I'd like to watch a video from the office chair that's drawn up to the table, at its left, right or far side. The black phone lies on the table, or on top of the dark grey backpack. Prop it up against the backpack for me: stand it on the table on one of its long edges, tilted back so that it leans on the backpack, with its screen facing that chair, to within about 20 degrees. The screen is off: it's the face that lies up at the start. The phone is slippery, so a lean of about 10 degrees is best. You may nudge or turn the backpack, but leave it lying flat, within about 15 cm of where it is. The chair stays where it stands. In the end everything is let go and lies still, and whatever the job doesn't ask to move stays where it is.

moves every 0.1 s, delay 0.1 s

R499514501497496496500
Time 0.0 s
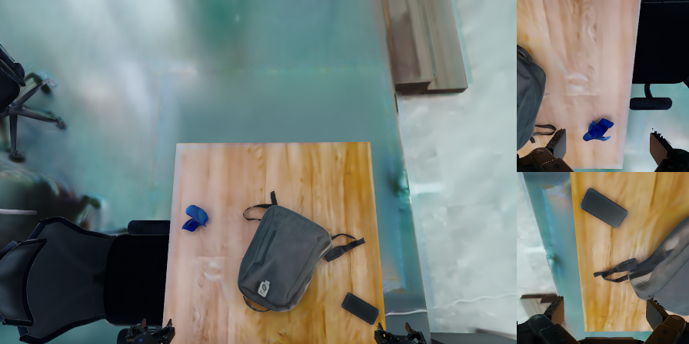C574 R601826212499588548400499500088 L399826211502589546400501502087

R497528502494491492500
R494552504488482486500
R493564505484477484500
R492574505481473483500
R492574505481473483500
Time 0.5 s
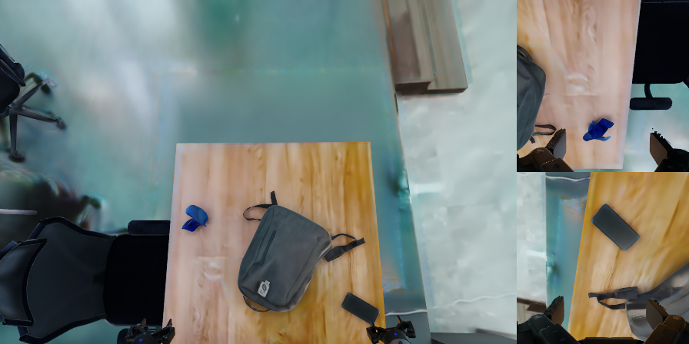C574 R599844213505594534404514476088 L399826211502589546400501502087

R492575505480472485500
R492575505479471486500
R492575505477471489500
R491575505477471490500
R492568505478474493500
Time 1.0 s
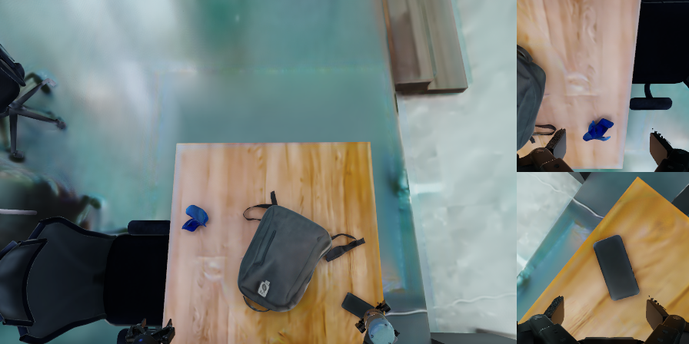C574 R596877215516598506428516432088 L399826211502589546400501502087

R493562504480476495500
R496544503486484497500
R497531503491489498500
R499513502496495499500
R499507500498497500500
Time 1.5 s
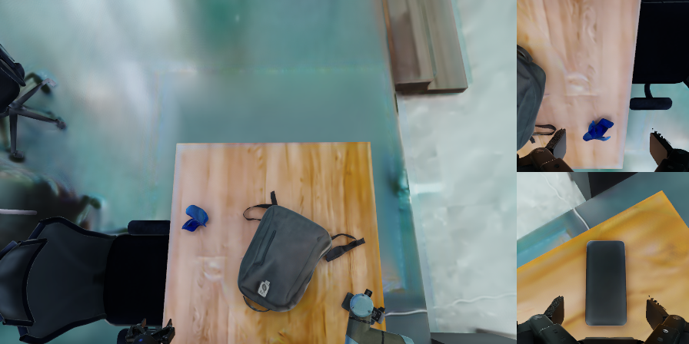C574 R593899217523597488451501413088 L399826211502589546400501502087

hold
hold
hold
hold
R504508498
R508516495500501500500
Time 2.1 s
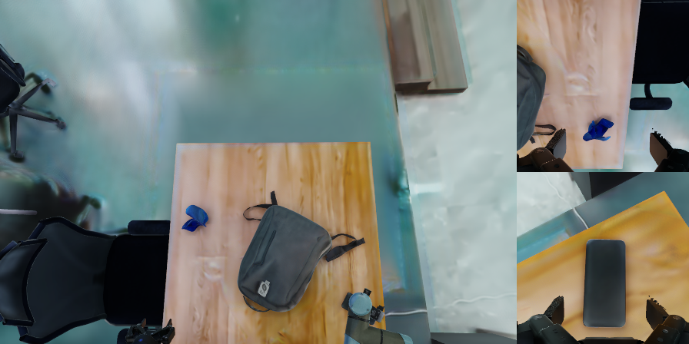C574 R593901217523597488452500412088 L399826211502589546400501502087

R513532491
R516541489499502500500
R513548490
R509547493
R503539497
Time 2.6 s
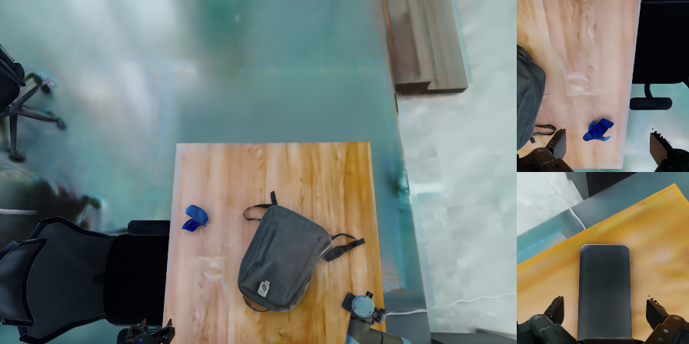C574 R599918213523597487451500413088 L399826211502589546400501502087

R502531498
R500521499
R500517499
R500509500 L511501502501506501460
R500504500 L522503505501511502460
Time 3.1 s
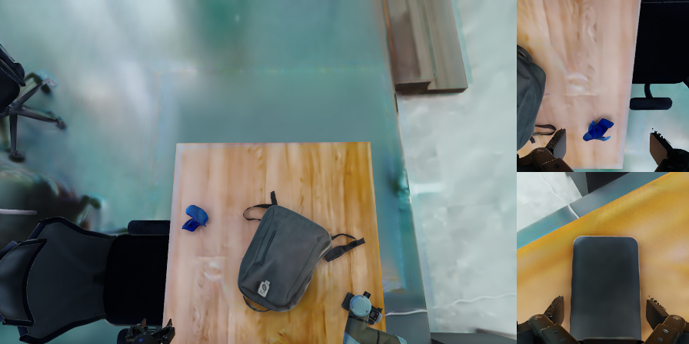C574 R599927213522597487451500413088 L400826211502589546400501502087

R500501499500501500460 L539505508502521505460
R500500499500501500460 L547507510503527507465
R500500499500500500460 L554508511505532508481
R500500500500500500460 L554507512506532508491
R500500500500500500460 L556507512506532508500
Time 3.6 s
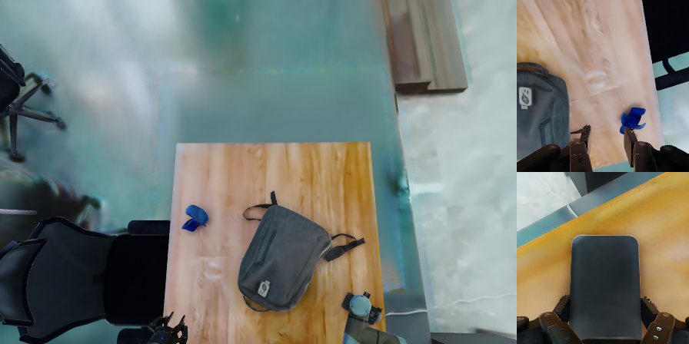C574 R599928212522597487450500413076 L418828214512587548408492537038

R500500500500500500460 L556508512507532509500
L536506507505520505500
L516503503502509502500
hold
hold
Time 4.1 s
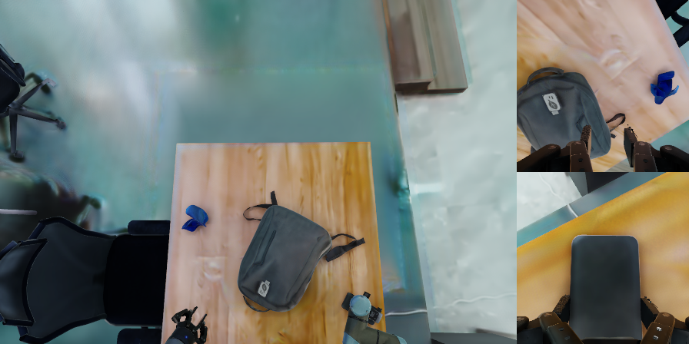C574 R599928212522597487451500413076 L435830217521584549426481564038

hold
R499489500 L520502504504511504500
R499477500 L540505508507523507500
R488457503497503503490 L556508511510531509500
R477447506493505507490 L555508512510531509500
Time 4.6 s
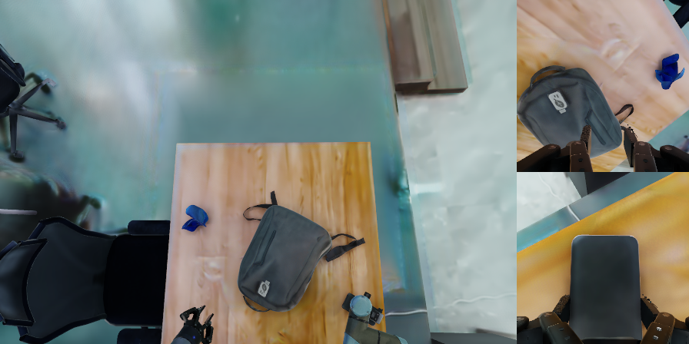C574 R599923212522597486450499413076 L443831218525583550439474574038

R459445512490508510490 L556508511512530509500
R450451513489508510490 L556508511513531509500
R442455515488508510490 L556508511514530509500
R442456515487507510490 L556508512514530510500
R441456516487507510490 L556509512515529510500
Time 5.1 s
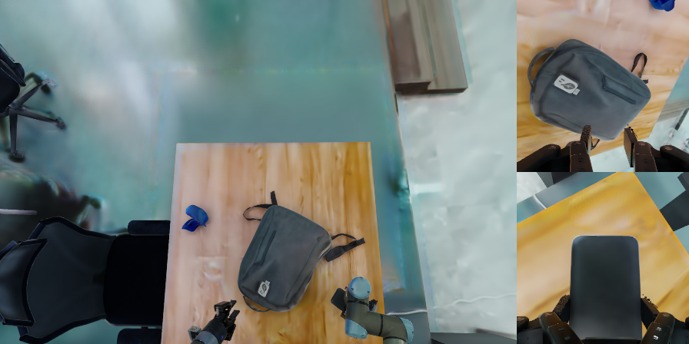C574 R579900218505595469442478421076 L468834223539577551483452586038

R441456515488507510490 L555510512515528510500
R441456515487508510490 L554512513517528509500
R442456515487508510490 L554513514517527509500
R442456515487507509490 L551517517518527509500
R442456515487507509490 L550520519518526510500
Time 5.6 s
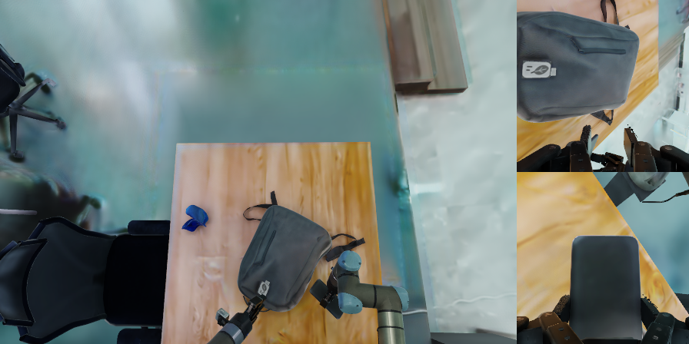C574 R553880225485586452439454436076 L493839228551570551526432568038

R447460514488506508490 L542523521517522508500
R453465513489506508490 L536523520514518506500
R466475508492504506490 L524520516508510503500
R475482506495503504490 L516516512503505502500
R488492503 L507507506
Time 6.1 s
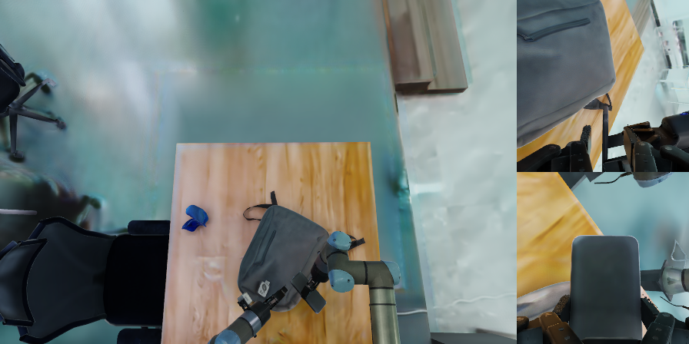C574 R533864232470575441441437450076 L510848235559564550549423542038

R494497502 L503503503
hold
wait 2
L506506506
L513513511
L518519516
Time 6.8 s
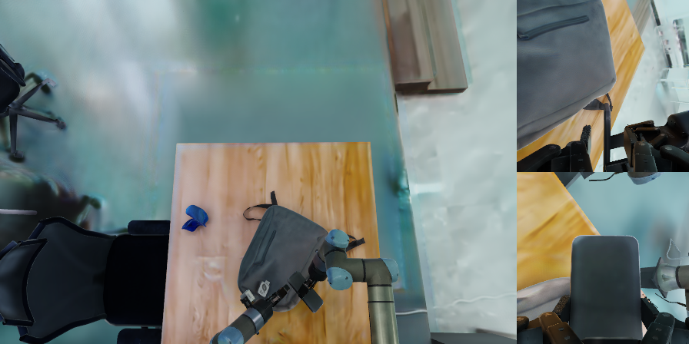C574 R531863232469574440441436451076 L512851238559564549549423542038

L519521517501500500500
L515517514
L511513511
L506505505500500500462
L503502502500500500462
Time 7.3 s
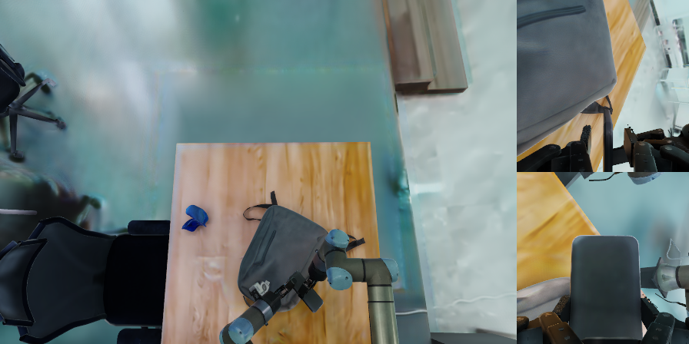C574 R531863232469574440441436451076 L519858243559564550549423541038

L500500500500500500462
L500500500500500500476
L500500500500500500489
L500500500500500500489
L500500500500500500489
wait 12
R500500500500500500514
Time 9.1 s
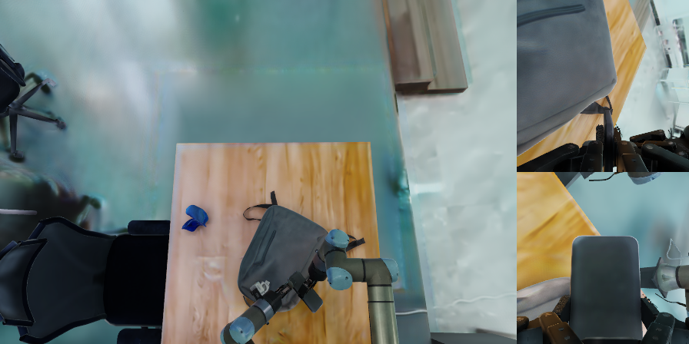C574 R531863232469574440441436451076 L519858244559564550549423541010

R500500500500500500512
R500500500500500500512
R500500500500500500508
hold
hold
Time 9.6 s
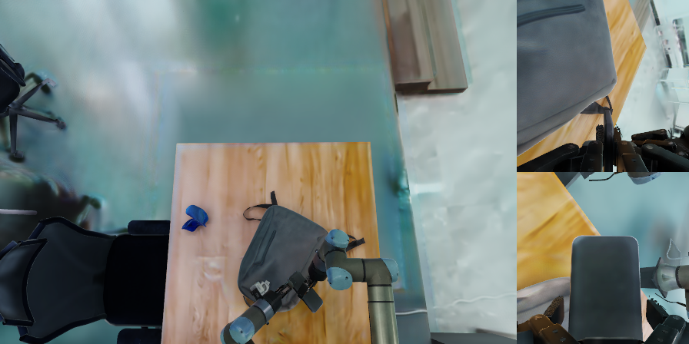C574 R531863232469574440441436451088 L519858244559564550549423541010

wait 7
R506491505
R512481510
R526466516506505495500
R535459518512510491500
R551458505521517486500 L490502496495496499490
R560462492525520485500 L480504493489491498490
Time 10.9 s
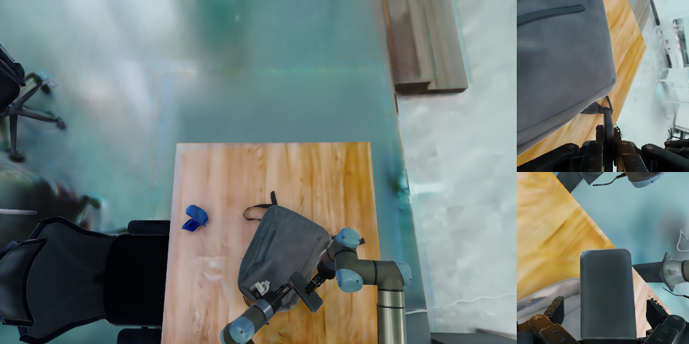C574 R540851237471581449433445450088 L519859244559564550549423541010

R567469476528523485500 L466505488481482496490
R567472474528524486500 L460506486477476496490
R567475471528524489500 L455507484474471496490
R567475471528524490500 L453508484474470497490
R567474471529524493500 L453507484476469497490
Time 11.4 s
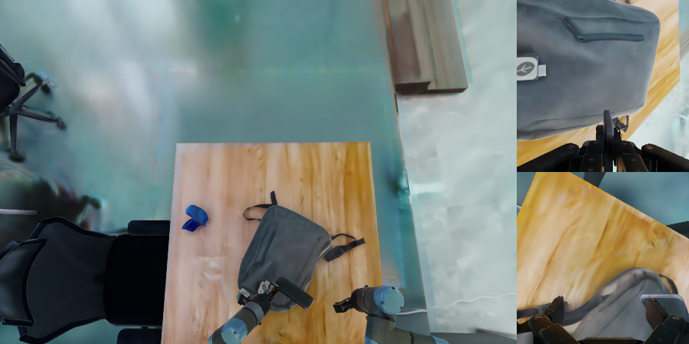C574 R569838227482598497409482464088 L503862238546577544527441576010

R566474471529525494500 L453506484477468498490
R561476474527522497500 L454506484479467499490
R555478476525520498500 L453507484480466500490
R540484482518513499500 L453507484482465501490
R529489487513510499500 L453507484483464501490
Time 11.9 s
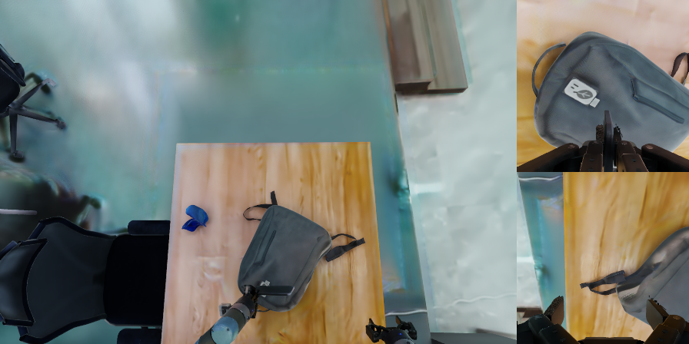C574 R596827214496591541400498494088 L482865232527591533481471594010

R513495494505504500500 L454509484484463502490
R506498497503502500500 L454511484486463503490
L457517485487462505490
L459522485489462506490
L466531487490462507490
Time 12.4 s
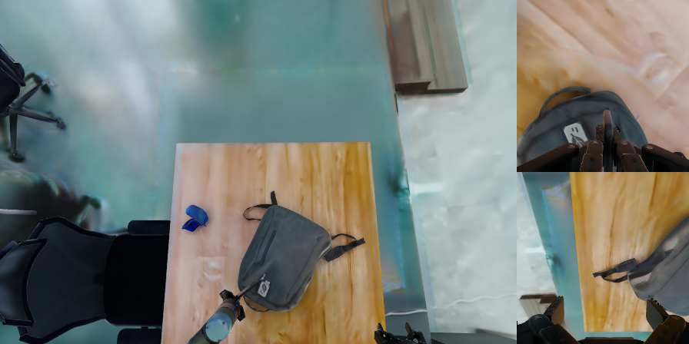C574 R601825211499588548400499499088 L461871225505598520432489572010

L470537487492462508490
L479543490493462509490
L485546491495462510490
L495554495497471509490
L501560496498480507490
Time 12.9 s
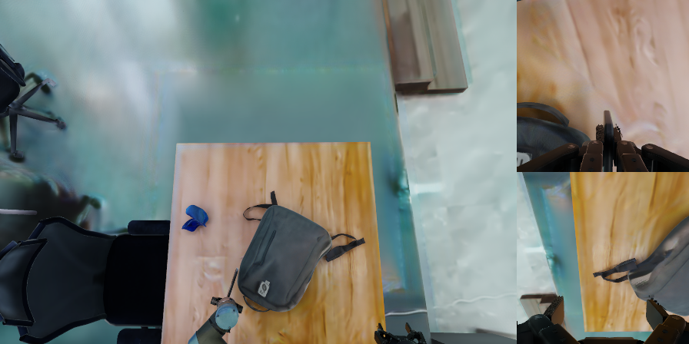C574 R601825211499588548400499500088 L450889221484599506404483524010

L505553498499492503490
L506544498499497501490
L505529499
L504522499
L502510500
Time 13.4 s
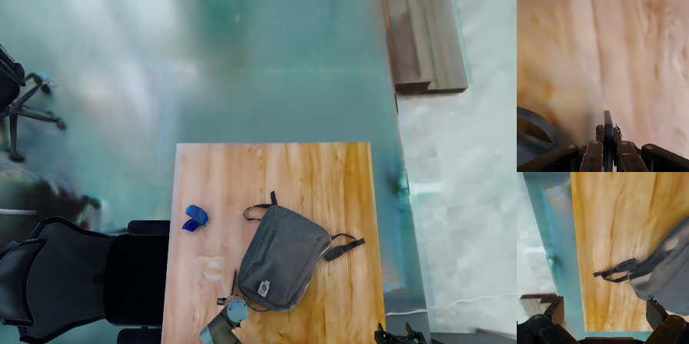C574 R601825211499588548400499500088 L452909220479598503403479513010

L501505499
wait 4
L502500500
L503500500
L503500500
hold
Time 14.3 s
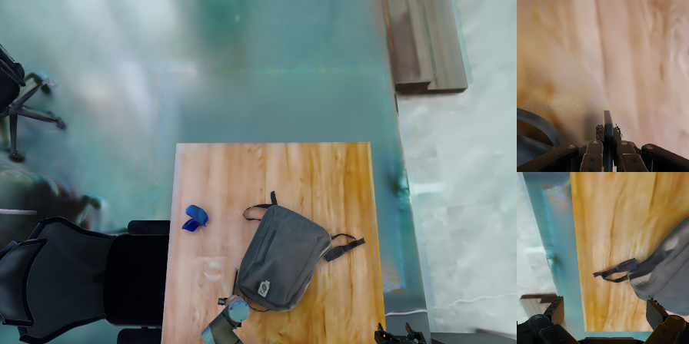C574 R601825211499588548400499500088 L453911220479598503403479513010

L502500500
L503500500
L503500500
L503500500
L502500500
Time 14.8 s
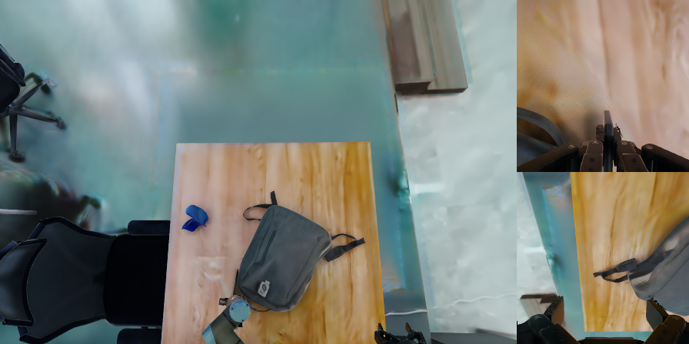C574 R601825211499588548400499500088 L454911220479598503403479513010

L503500499
L502500499
L503500500
L503500500
L502500500
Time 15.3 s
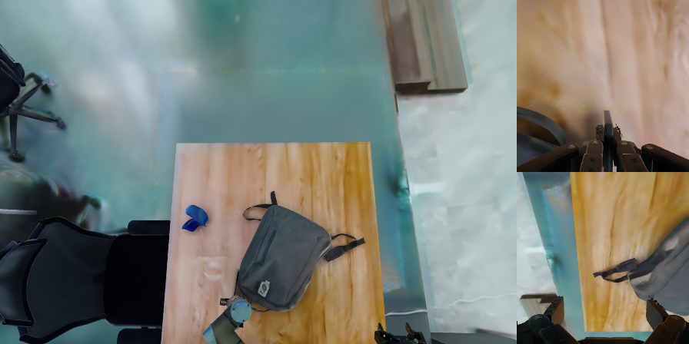C574 R601825211499588548400499500088 L455911220479598503403479513010

L502500499
L502500500
L503500500
L500500500
L500500500
hold
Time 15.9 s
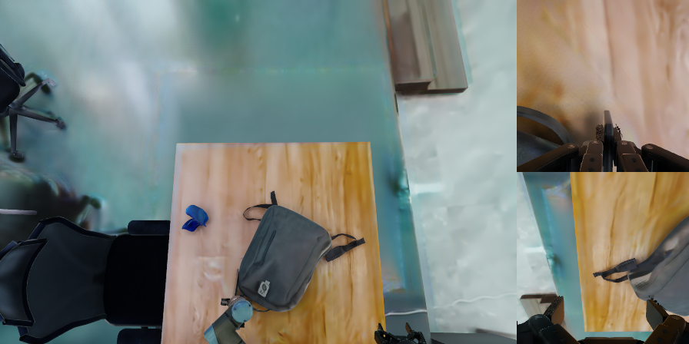C574 R601825211499588548400499500088 L456911219479598503403479513010

hold
hold
L501500500
L502500500
L503500500
L504500500
L500500500
L500500500
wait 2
L500501500
L500502500
L500503500
L499503500
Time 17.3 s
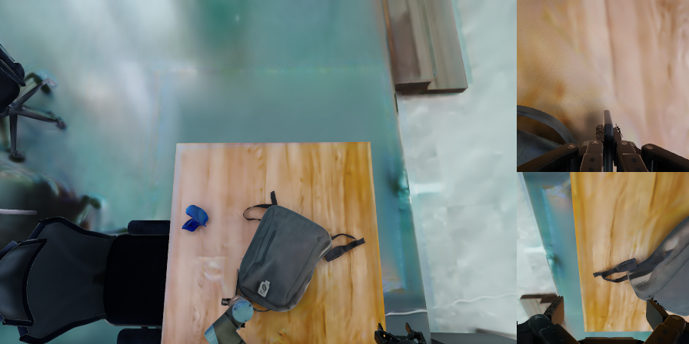C574 R601825211499588548400499500088 L456911220479598503403479513010

L499503500
L499503500
L499503499
L499502499
L499503500
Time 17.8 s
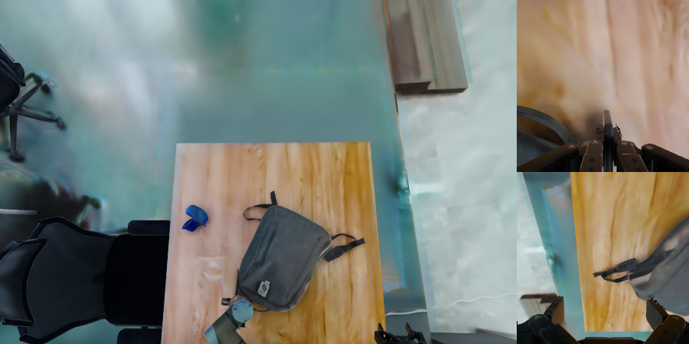C574 R601825211499588548400499500088 L456912219479598503403479513010

L499503500
L499503500
L499503500
L499503500
L499503500
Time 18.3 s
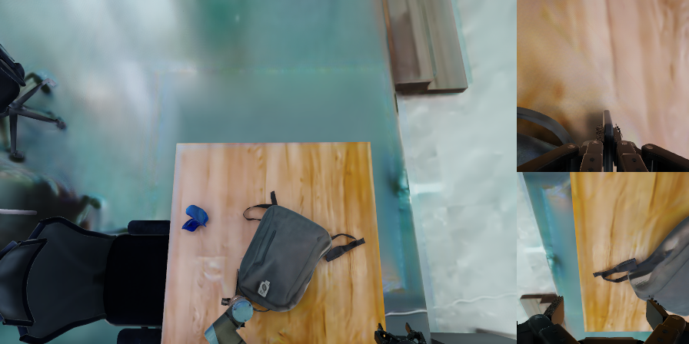C574 R601825211499588548400499500088 L456913220479598503403479513010

L499503499
L499503500
L499503500
L499503500
L499503500
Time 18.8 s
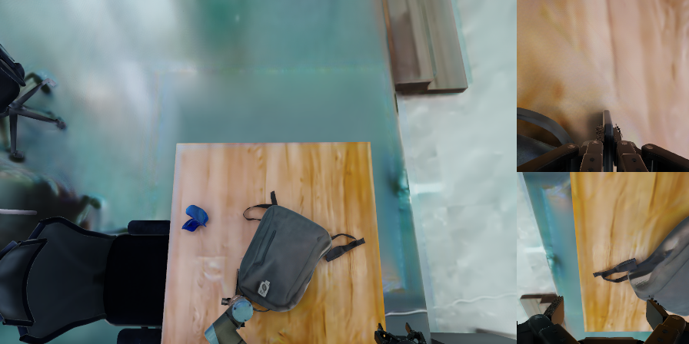C574 R601825211499588548400499500088 L456914220480598503403479513010

L498503499
L500500500
hold
hold
hold
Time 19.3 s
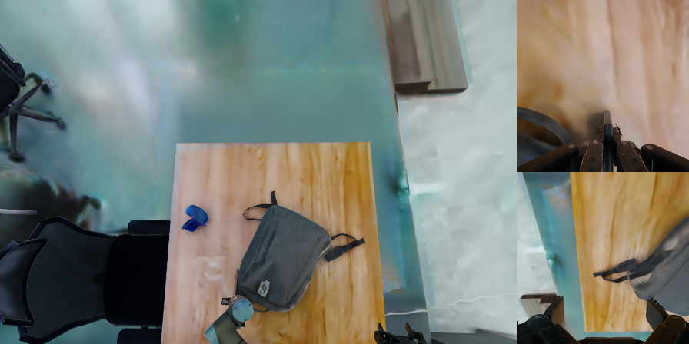C574 R601825211499588548400499500088 L456914220479598503403479513010

L500500500500500500514
L500500500500500500512
L500500500500500500512
L500500500500500500506
hold
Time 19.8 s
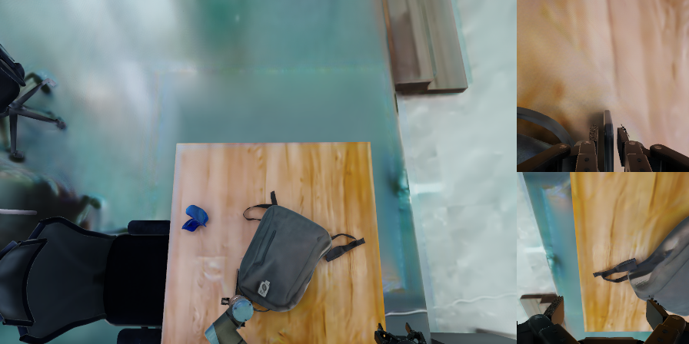C574 R601825211499588548400499500088 L456914220479598503403479513023

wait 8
L502490500
L504480500
L505463500501500499540
L504454500501500499540
L498443500500500499540
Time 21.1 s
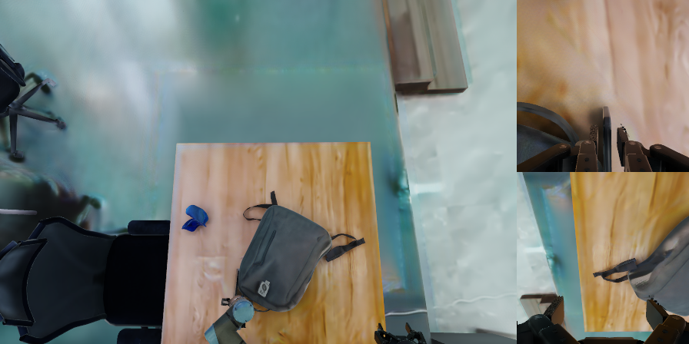C574 R601825211499588548400499500088 L457906220480598503403479513029

L493440501500500500540
L490451501500500500540
L493465501500500500528
L496484500500500500516
L499493500
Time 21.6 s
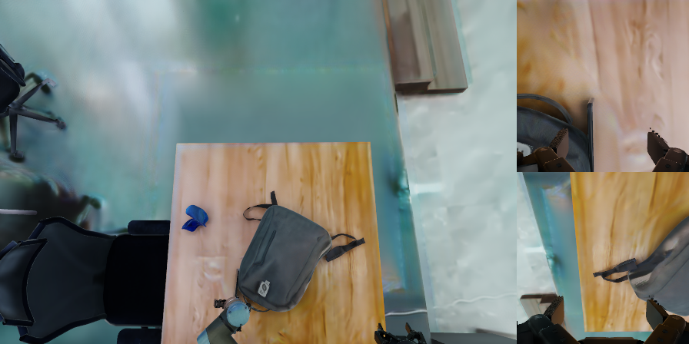C574 R601825211499588548400499500088 L455885220480598503403480513085

hold
hold
hold
hold
hold
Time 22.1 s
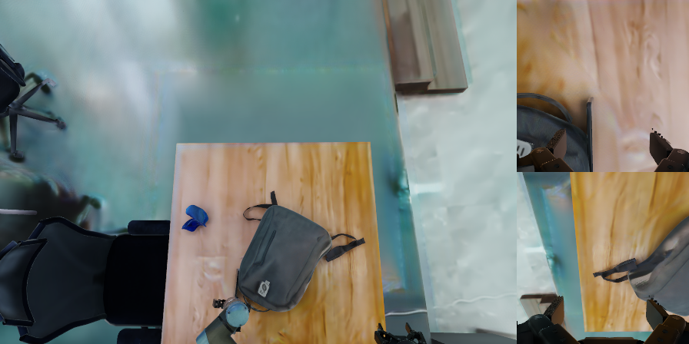C574 R601825211499588548400499500088 L455884220480598503403480513087

hold
hold
hold
hold
hold
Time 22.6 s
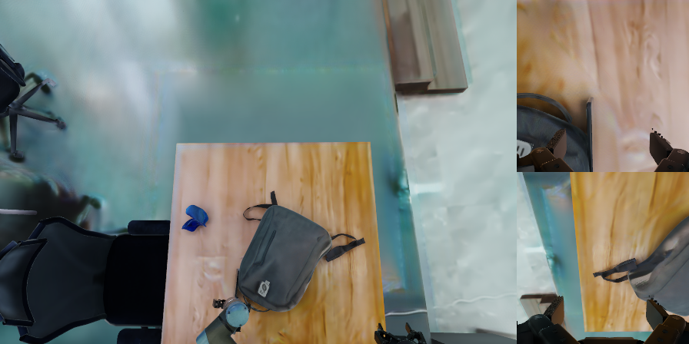C574 R601825211499588548400499500088 L455884220480598503403480513087

hold
hold
hold
hold
hold
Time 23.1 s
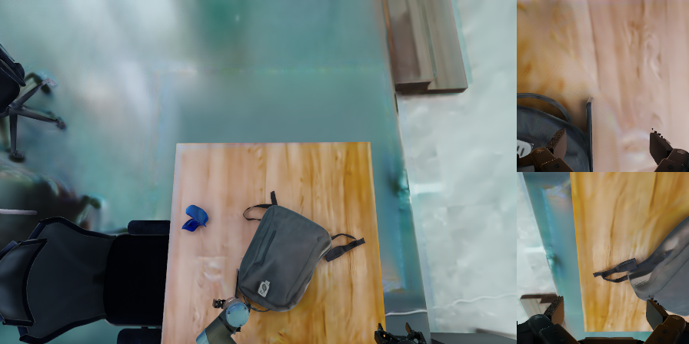C574 R601825211499588548400499500088 L455884220480598503403480513087

done
